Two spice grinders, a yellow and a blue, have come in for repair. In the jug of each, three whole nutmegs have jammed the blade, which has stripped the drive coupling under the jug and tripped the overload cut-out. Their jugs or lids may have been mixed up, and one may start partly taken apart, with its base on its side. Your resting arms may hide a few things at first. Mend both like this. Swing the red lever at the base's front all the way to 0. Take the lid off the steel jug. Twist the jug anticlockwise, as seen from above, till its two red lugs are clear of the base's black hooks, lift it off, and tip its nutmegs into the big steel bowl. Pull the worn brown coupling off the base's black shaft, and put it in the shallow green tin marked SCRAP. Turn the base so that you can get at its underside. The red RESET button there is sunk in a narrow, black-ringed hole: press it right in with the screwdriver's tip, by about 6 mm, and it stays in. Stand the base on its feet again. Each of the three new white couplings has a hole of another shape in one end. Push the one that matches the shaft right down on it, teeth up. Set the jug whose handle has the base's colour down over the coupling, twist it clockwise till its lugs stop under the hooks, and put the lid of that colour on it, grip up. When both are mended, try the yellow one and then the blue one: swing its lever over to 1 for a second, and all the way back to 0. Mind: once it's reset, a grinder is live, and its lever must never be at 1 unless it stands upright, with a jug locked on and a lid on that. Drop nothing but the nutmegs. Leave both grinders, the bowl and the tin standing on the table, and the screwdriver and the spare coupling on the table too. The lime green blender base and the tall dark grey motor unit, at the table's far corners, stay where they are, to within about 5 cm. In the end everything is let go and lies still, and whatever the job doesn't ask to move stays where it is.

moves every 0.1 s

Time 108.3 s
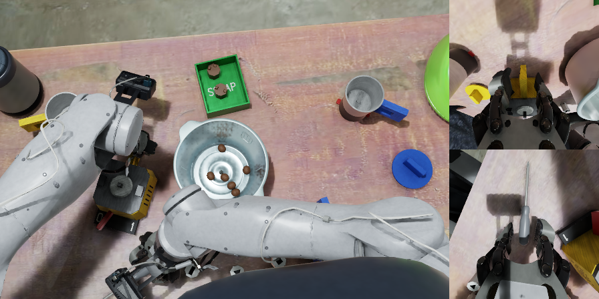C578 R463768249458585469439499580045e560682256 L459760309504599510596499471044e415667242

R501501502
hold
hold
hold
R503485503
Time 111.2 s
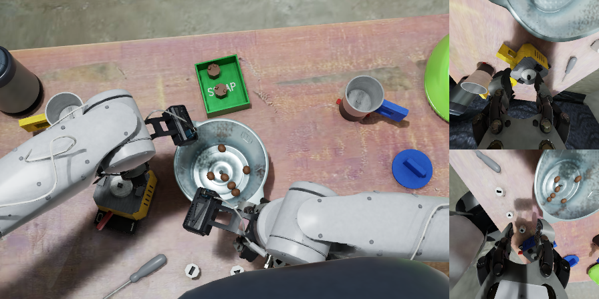C578 R509734265471596504537508592045e606670256 L459743294493600499537502407044e408652248

R525501505500511498500 L499498503499530500500e501485508
R530499507500516498500 L501498502497545500500e502484508
R524500505500511498500 L499497502498530501500
R523501504500511498500 L501498502499530500500
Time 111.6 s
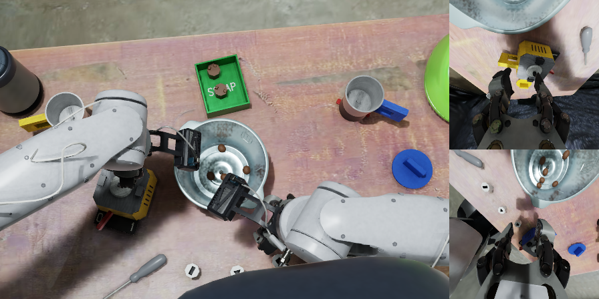C578 R518734268475596509553506585045e612667253 L459743294493600499489499401044e409647250

R529502506500516498500 L501499502497545499500
R536506508501520498500 L501498501496551500500
R536509508501520498500 L500498502497551500500
R534513506501519499500 L495495503497558502500e529433529
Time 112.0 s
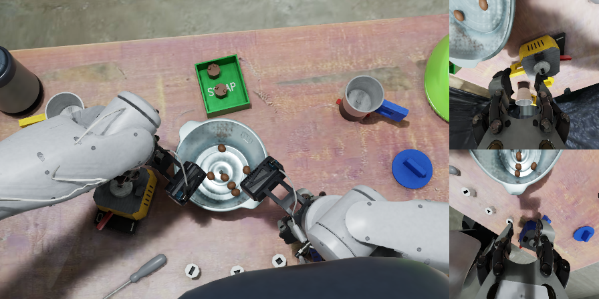C578 R529736272480597516571503570045e619666248 L461743295496600500441498419044e411640254

R533516506502519499500 L490496500495566504500e534437525
R532521504501520499500 L488496497494573505500e540440522
R531523504502520500500 L485495495493578506500e541445518
R520515501501512500500 L480495494494557508500e531461511
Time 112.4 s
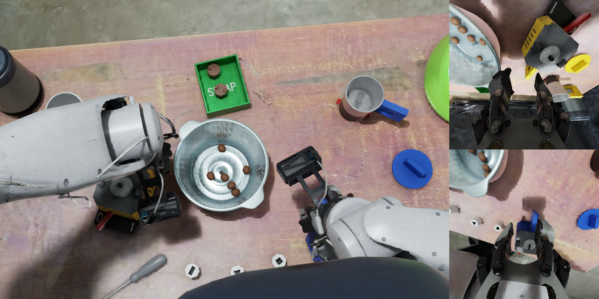C578 R542744276486596525588501547045e625666240 L462743297498600502401498486044e421623262

R520516500500511500500 L479495495494553509500e527470507
R523519505502516501500 L490496500496552504500
R520516502501512500500e503510480 L497497501498530501500
R508508497499504499500e500509486 L497498486496512505500
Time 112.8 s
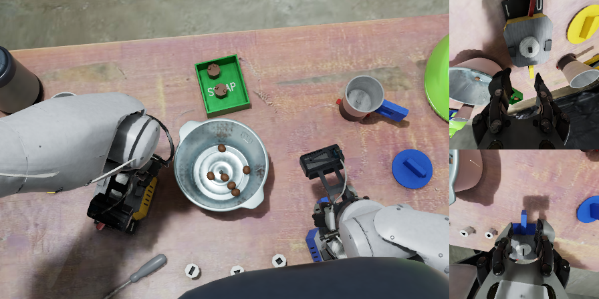C578 R549749278490595529595500533045e627668234 L459742295492600499409493541044e429615264

R500502497 L503499470493509506500
R498501498 L505499473494508505500
L503498474495508505500
R498500499 L503498469493510506500
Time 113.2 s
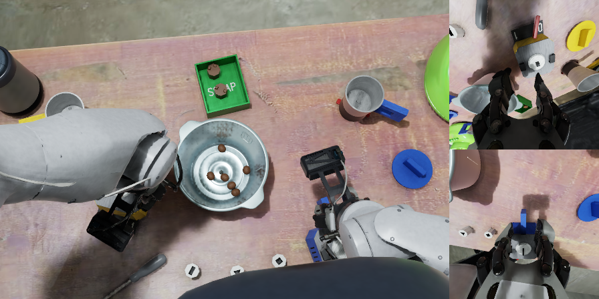C578 R549750278490595529595500532045e627669233 L460742286486599492414491551044e433614265

L503498473494508505500
Re499506493 L503499474494508505500
Re498507491 L503499469493509507500
R498501497 L504500474494508505500
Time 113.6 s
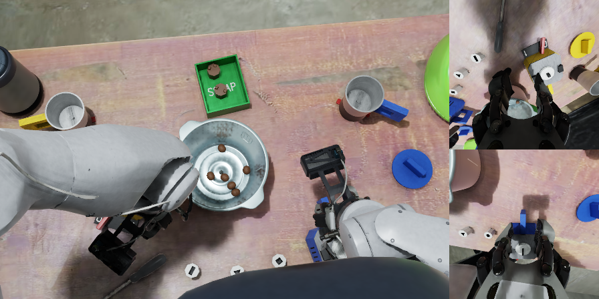C578 R549749278490595529595500532045e626671231 L462742272476596484423491563044e441614266

R498501497 L504505474493508505500
R498500499 L504510469491510506500
L503508476493508504500
L502512481494507504500
